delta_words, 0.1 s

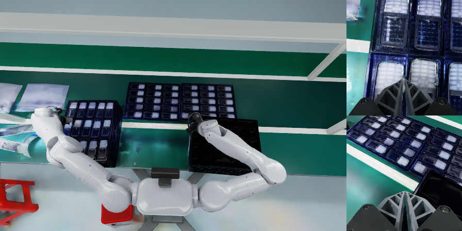R 126 1059 494, -27 80 54, 89 0 45, 0. L -659 1137 531, -3 94 34, 100 0 9, 2. Camera 1338, 1 89 46, 100 -1 0

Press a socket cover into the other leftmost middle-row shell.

R right 0 tipaway 0 L left 1 down 10 near 1 tipaway 0 close 2
